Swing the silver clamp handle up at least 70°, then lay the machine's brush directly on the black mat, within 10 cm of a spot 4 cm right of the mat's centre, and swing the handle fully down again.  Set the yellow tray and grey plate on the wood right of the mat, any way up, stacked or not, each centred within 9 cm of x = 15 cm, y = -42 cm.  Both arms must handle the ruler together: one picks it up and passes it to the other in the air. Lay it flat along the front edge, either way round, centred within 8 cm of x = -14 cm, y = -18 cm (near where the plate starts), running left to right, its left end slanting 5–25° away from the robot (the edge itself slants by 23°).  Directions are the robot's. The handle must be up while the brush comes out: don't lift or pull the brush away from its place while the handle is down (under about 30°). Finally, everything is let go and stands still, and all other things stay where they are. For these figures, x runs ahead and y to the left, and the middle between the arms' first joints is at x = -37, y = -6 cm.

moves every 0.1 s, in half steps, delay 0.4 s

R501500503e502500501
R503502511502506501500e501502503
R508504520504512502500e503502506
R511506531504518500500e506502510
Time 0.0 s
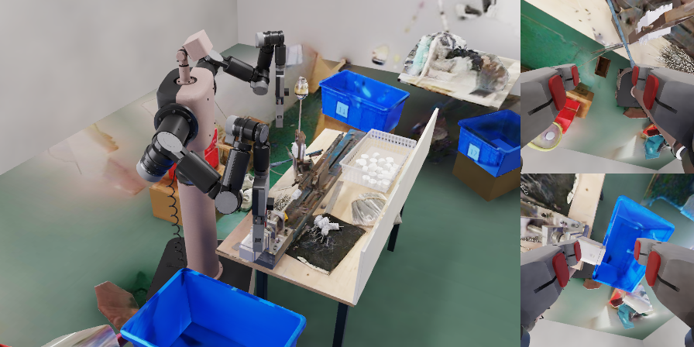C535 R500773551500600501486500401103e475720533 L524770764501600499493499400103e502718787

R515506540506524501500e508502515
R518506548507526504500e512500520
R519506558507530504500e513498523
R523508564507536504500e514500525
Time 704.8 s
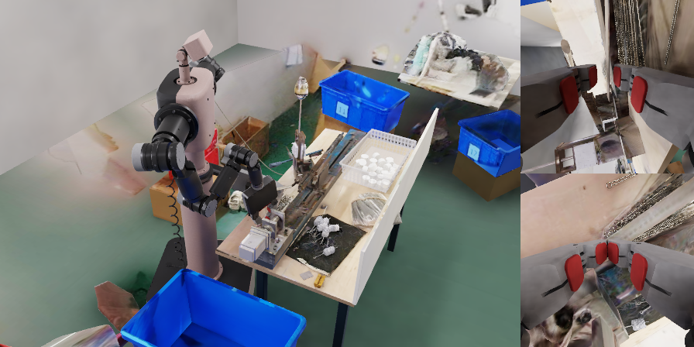C535 R507832634515596522579475556009e450763582 L524821680592511462499596526028e407763750

L496498503500496500506
hold
L498500499498498499507
hold
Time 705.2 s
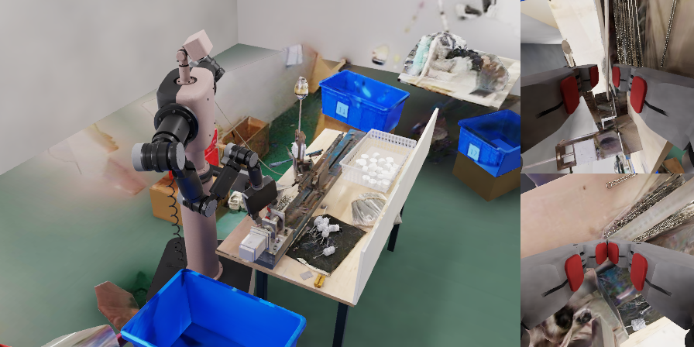C535 R507832634515596522579475556009e450763582 L523821680593511464499597526036e407762748

hold
L499500502500500500505
L499500502
L500500500500500500506
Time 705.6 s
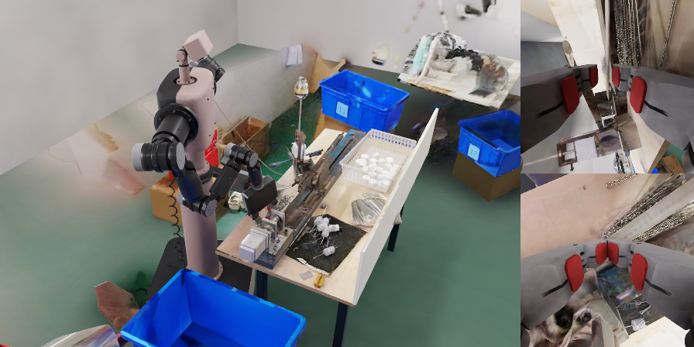C535 R507832634515596522579475556009e450763582 L523822680593511465499597526034e407762747

hold
hold
L500500500500500500505
hold
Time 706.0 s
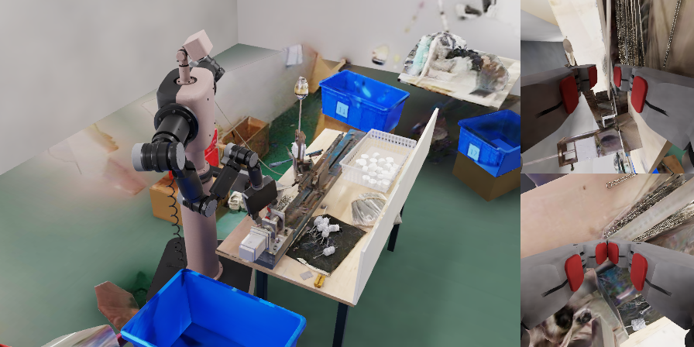C535 R507832634515596522579475556009e450763582 L523821680593510466499597526033e407762747

L500500500500500500507
hold
hold
L500500500500500500506
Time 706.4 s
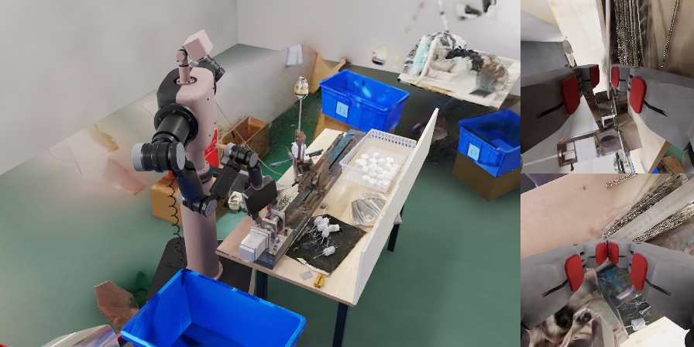C535 R507832634515596522579475556009e450763582 L523821680593511466499597526037e407762747

hold
L500500500500500500506
hold
hold
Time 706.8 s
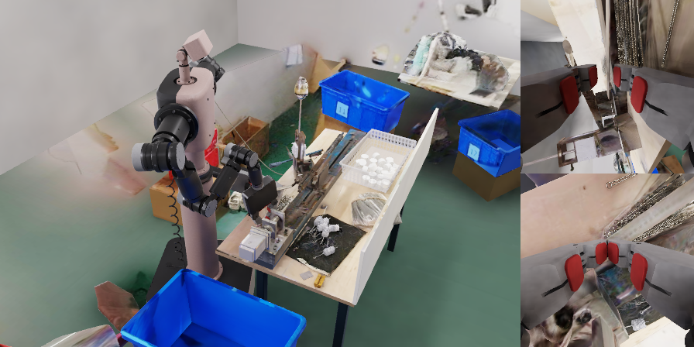C535 R507832634515596522579475556009e450763582 L523821680593511466499597526029e407762747

L500500500500500500507
hold
L500500500500500500506
hold
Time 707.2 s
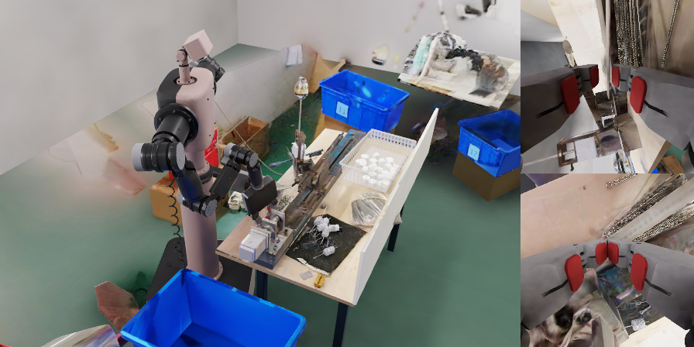C535 R507832634515596522579475556009e450763582 L523821680593511466499597526037e407762747

hold
L500500500500500500507
hold
L500500500500500500505
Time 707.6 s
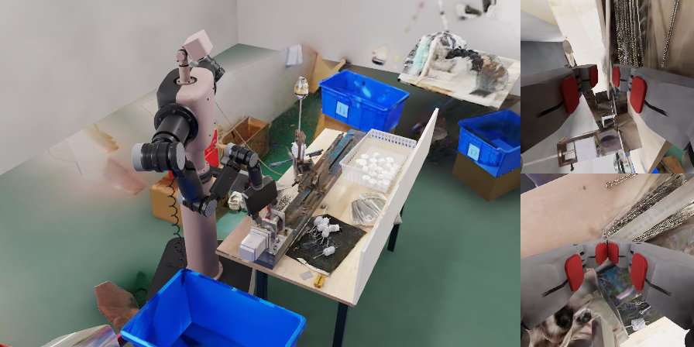C535 R507832634515596522579475556009e450763582 L523821680593511466499597526031e407762747

hold
hold
L500500500500500500507
hold
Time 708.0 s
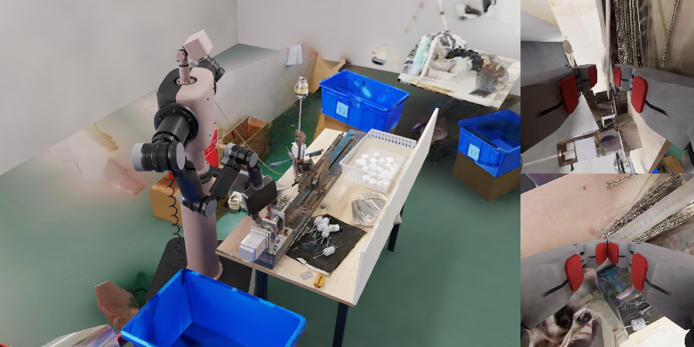C535 R507832634515596522579475556009e450763582 L523821680593511466499597526034e407762747

L500500500500500500505
hold
hold
L500500500500500500508
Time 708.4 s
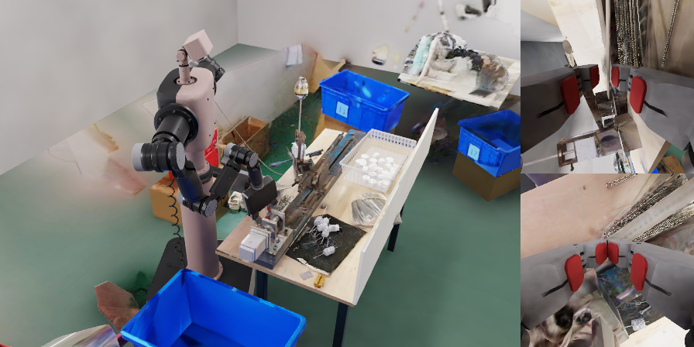C535 R507832634515596522579475556009e450763582 L523821680593511466499597526037e407762747

hold
L500500500500500500505
hold
hold
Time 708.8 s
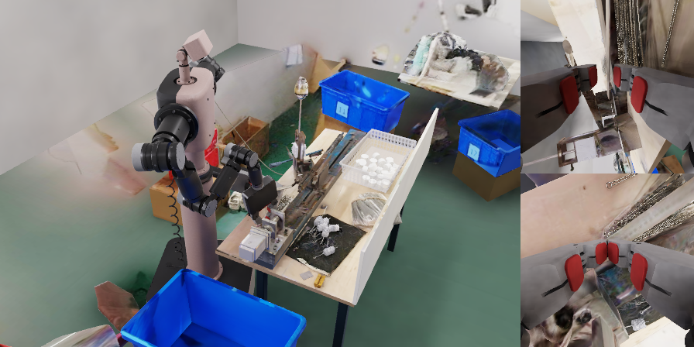C535 R507832634515596522579475556009e450763582 L523821680593511466499597526029e407762747

L500500500500500500509
hold
hold
hold
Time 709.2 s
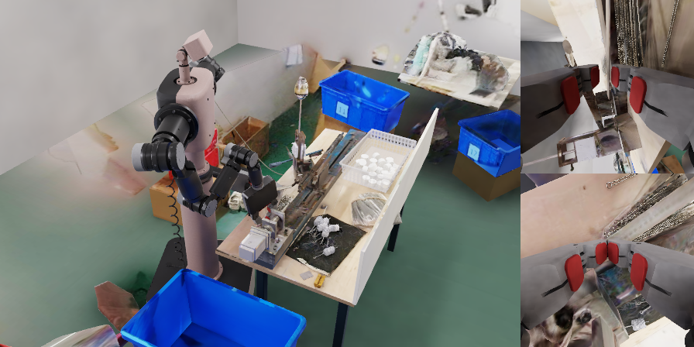C535 R507832634515596522579475556009e450763582 L523821680593511466499597526037e407762747

hold
L500500500500500500508
hold
L500500500500500500505
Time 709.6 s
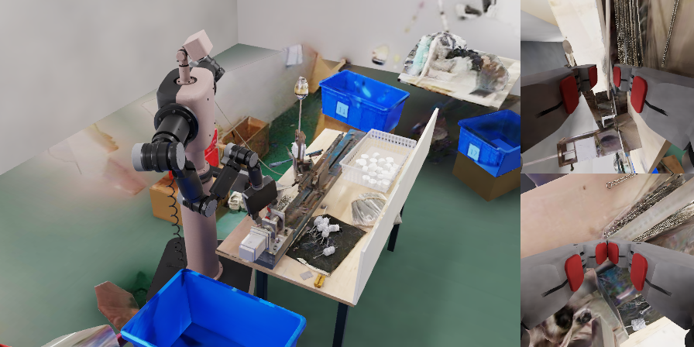C535 R507832634515596522579475556009e450763582 L523821680593511466499597526029e407762747

hold
hold
L500500500500500500508
hold
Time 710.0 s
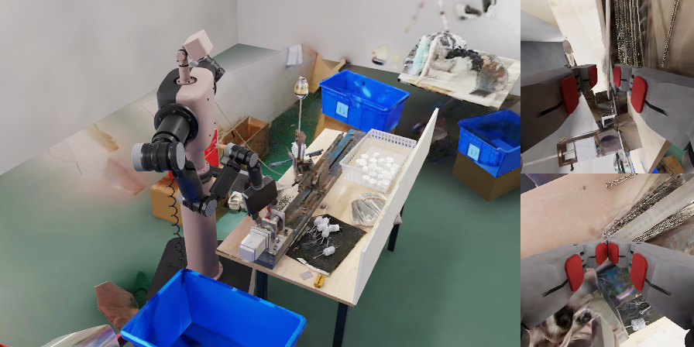C535 R507832634515596522579475556009e450763582 L523821680593511466499597526035e407762747

L500500500500500500505
hold
hold
L500500500500500500507
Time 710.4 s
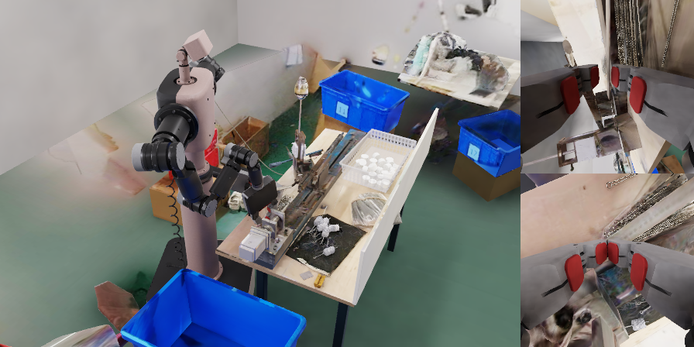C535 R507832634515596522579475556009e450763582 L523821680593511466499597526037e407762747

hold
L500500500500500500506
hold
hold
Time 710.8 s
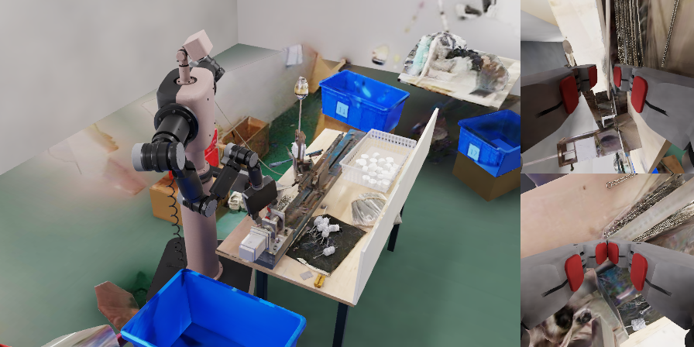C535 R507832634515596522579475556009e450763582 L523821680593511466499597526027e407762747

L500500500500500500507
hold
L500500500500500500506
hold
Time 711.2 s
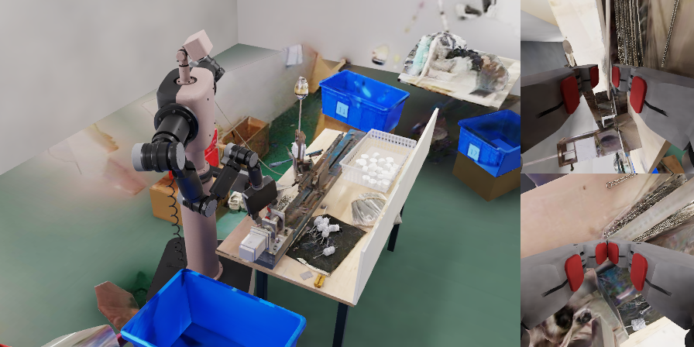C535 R507832634515596522579475556009e450763582 L523821680593511466499597526037e407762747

hold
L500500500500500500506
hold
L500500500500500500506
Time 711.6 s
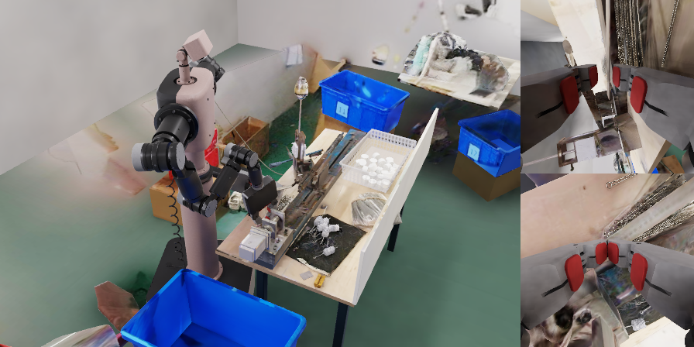C535 R507832634515596522579475556009e450763582 L523821680593511466499597526032e407762747

hold
hold
L500500500500500500506
hold
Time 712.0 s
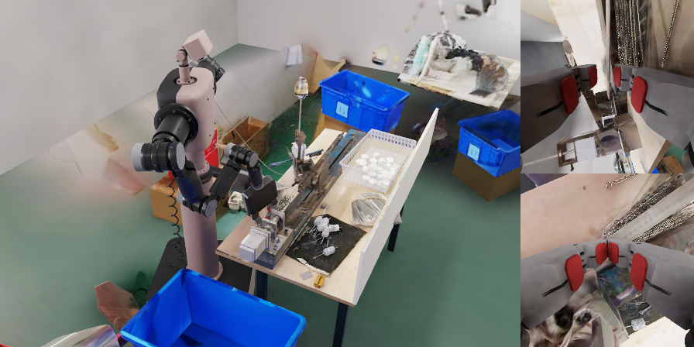C535 R507832634515596522579475556009e450763582 L523821680593511466499597526034e407762747

L500500500500500500506
hold
hold
L500500500500500500507
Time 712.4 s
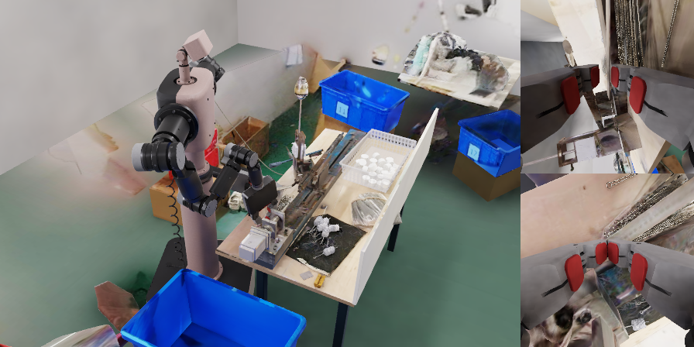C535 R507832634515596522579475556009e450763582 L523821680593511466499597526037e407762747

hold
hold
hold
hold
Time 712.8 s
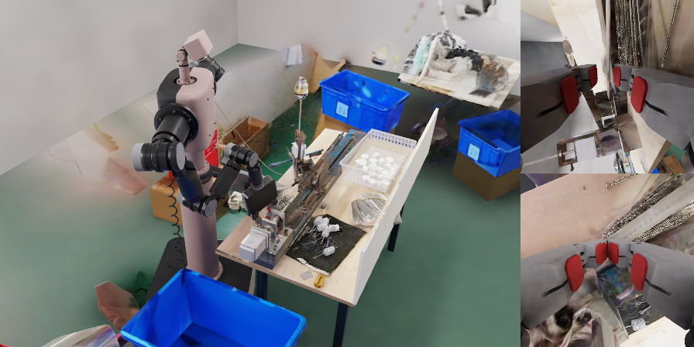C535 R507832634515596522579475556009e450763582 L523821680593511466499597526030e407762747

L500500500500500500509
hold
hold
L500502500
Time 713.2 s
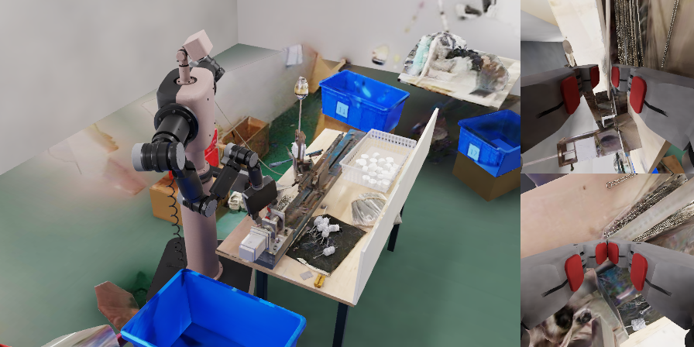C535 R507832634515596522579475556009e450763582 L523821680593511466499597526037e407762747

L503504499497500501500
L503504499496500503508
L503504499
L502504501497500501505
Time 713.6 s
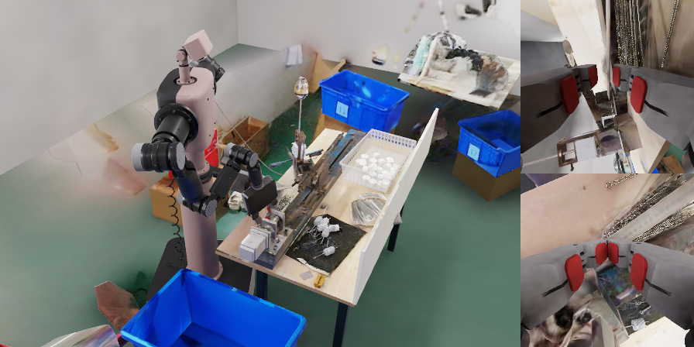C535 R507832634515596522579475556009e450763582 L523821680593511465499597526030e407762747

L500506500
L501504498
L501502498497500501507
hold
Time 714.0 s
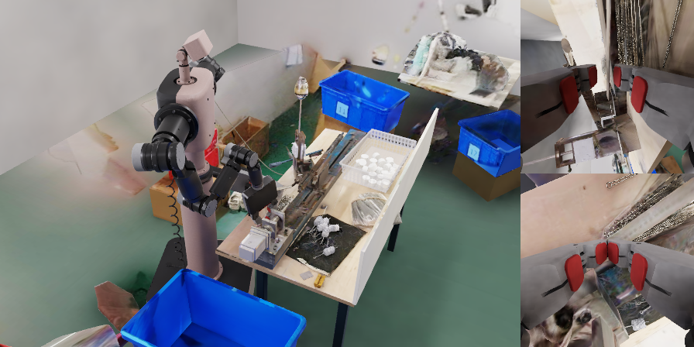C535 R507832634515596522579475556009e450763582 L524822680593511465497597524035e408763747

L500500500500500500480
L500500500500500500473
hold
L502500501500500500507
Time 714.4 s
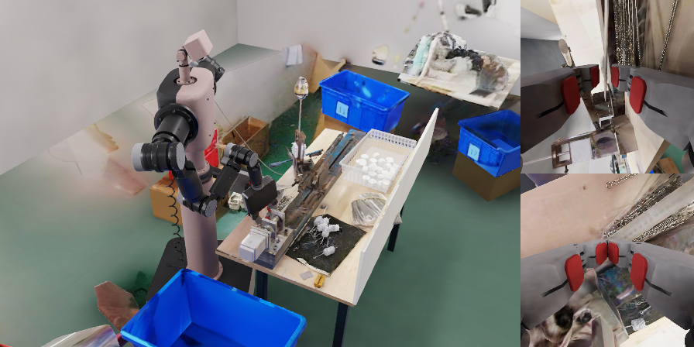C535 R507832634515596522579475556009e450763582 L524823680593511465497597523037e409763747

hold
L500500500500500500505
L500500500500500500505
hold
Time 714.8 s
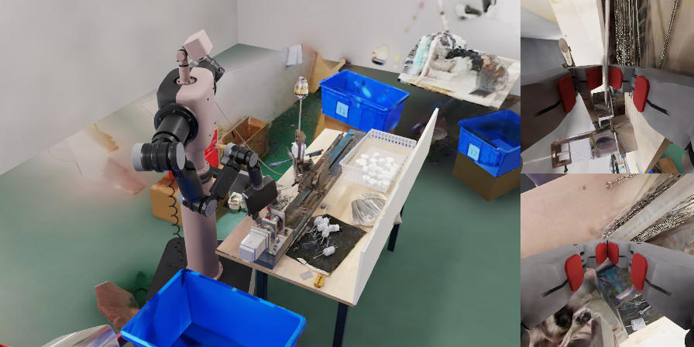C535 R508832634515596522579475557009e450763582 L524823680593511465497597523006e409763747

hold
hold
L500500500500500500505
hold
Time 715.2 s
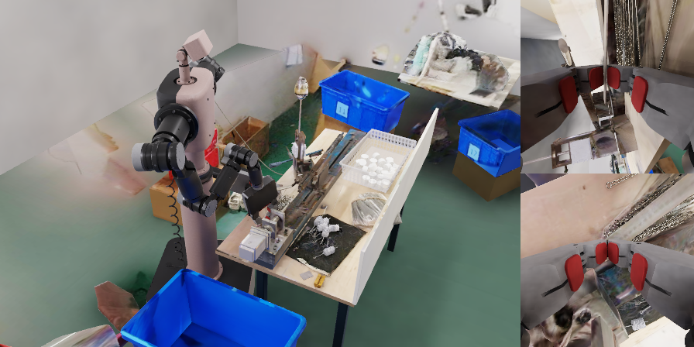C535 R508832634515596522579475557009e450763582 L524823680593511465497597523007e409763748

L505500498500502500500
L513500498500506500500
L514498499500508500500
L512498499500508500500
L509498500
L504498500500502500526
L501496498500500500525
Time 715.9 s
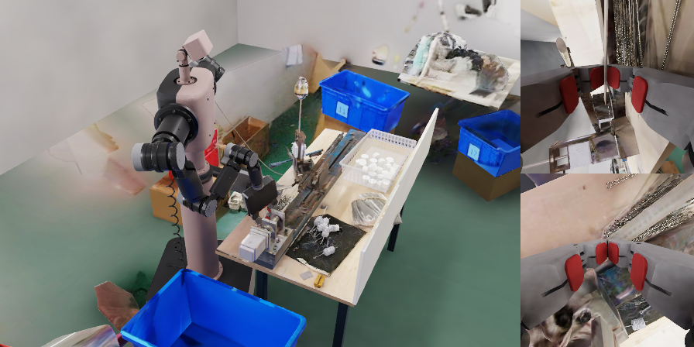C535 R508832634515596522579475557009e450763582 L526823679592511462498597523007e409764749

L496498500500498500508
L492500502500496500500
L492502502500496500506
L493502501500496500500
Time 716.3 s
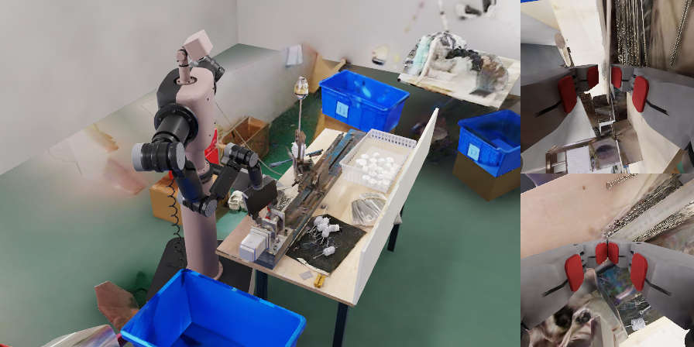C535 R508832634515596522579475557009e450763582 L527822679591510460499597522033e409764751

L493500501500496500500
L495500502500496500507
L496500500
L496500500501498498500e505504503
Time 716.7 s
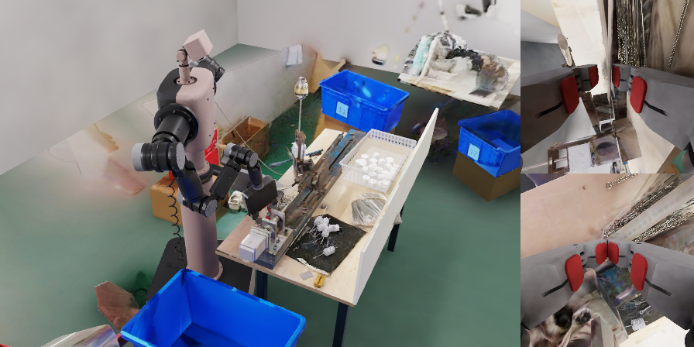C535 R508832634515596522579475557009e450763582 L526822680592511462498598522025e409764750

L495502502e507504504
L496502500502498501500
L496502500502496501508
L495502502
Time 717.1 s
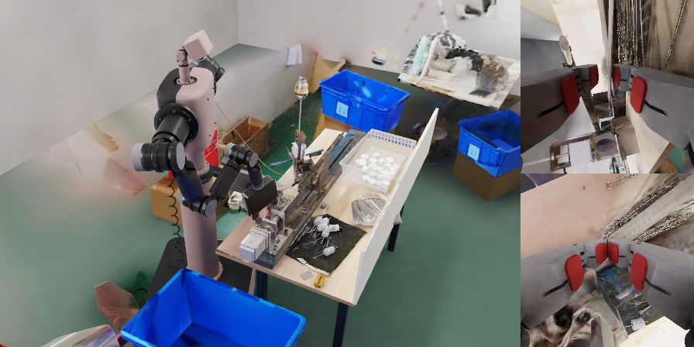C535 R508832634515596522579475557009e450763582 L524822680593511465497598522032e409763748

L496502500
L496500503500498500500
L496500503500496500500
L496502500500496500506
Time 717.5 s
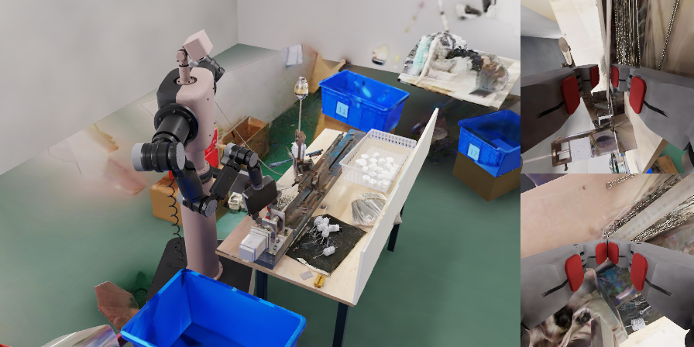C535 R508832634515596522579475557009e450763582 L523823680594511466496597522030e409763747

L496502500
Le506506506
L499500502500500500507
L498500499
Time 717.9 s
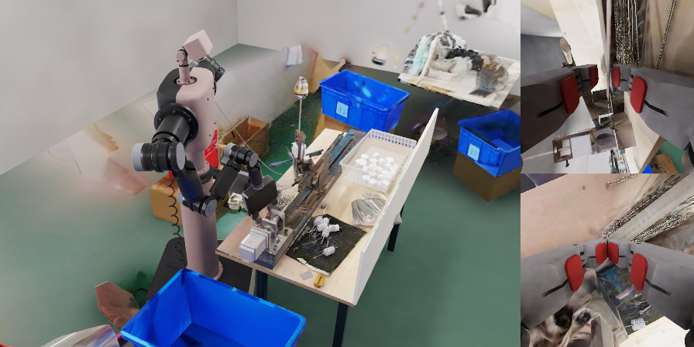C535 R508832634515596522579475557009e450763582 L522823681594511468496597522030e409763747

hold
hold
hold
L500500500500500500507
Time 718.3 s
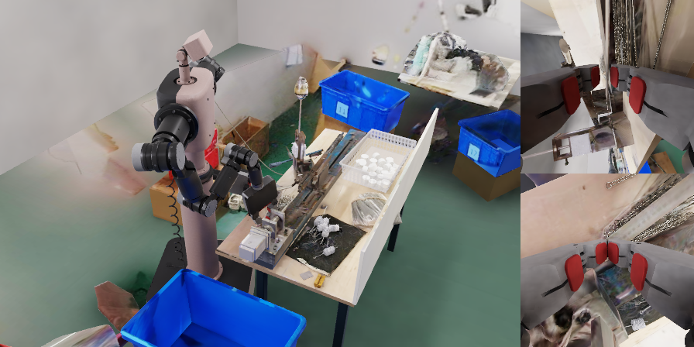C535 R508832634515596522579475557009e450763582 L522823681594511469496598522032e410764747

hold
hold
L500500500500500500505
hold
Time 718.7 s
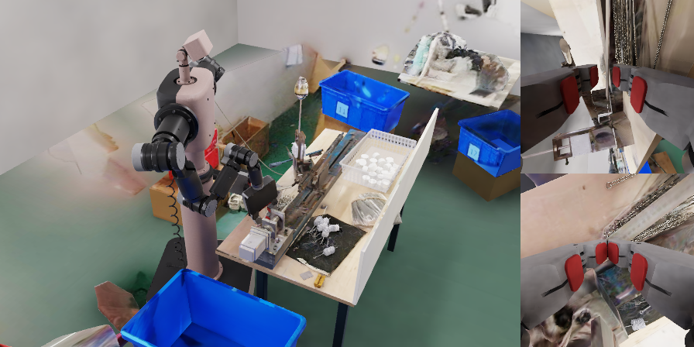C535 R508832634515596522579475557009e450763582 L522823681594511469496598522028e410764747

L500500500500500500505
hold
hold
L500500500500500500508
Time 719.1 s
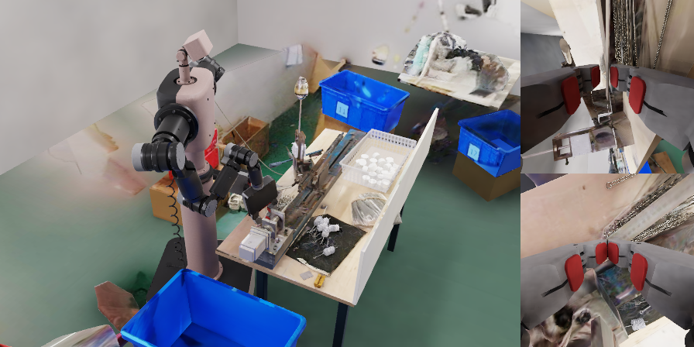C535 R508832634515596522579475557009e450763582 L522823681594511469496598522032e410764747

hold
hold
hold
hold
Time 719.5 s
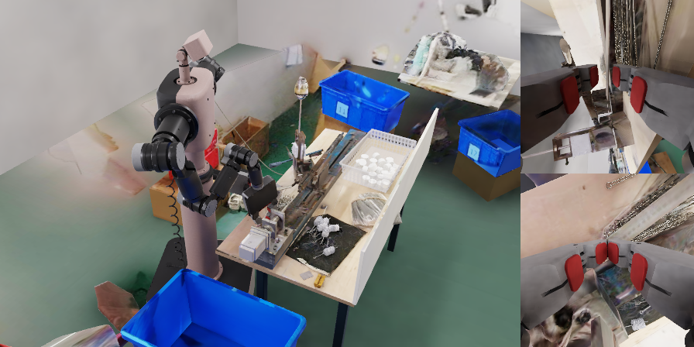C535 R508832634515596522579475557009e450763582 L522823681594511469496598522028e410764747

L500500500500500500506
hold
hold
L500500500500500500507
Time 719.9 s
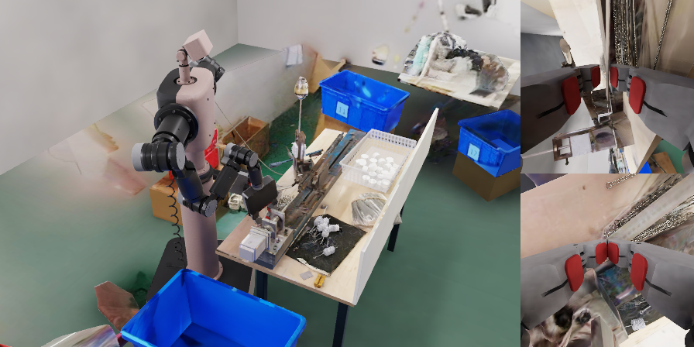C535 R508832634515596522579475557009e450763582 L522823681594511469496598522033e410764747

hold
L500500500500500500505
hold
hold
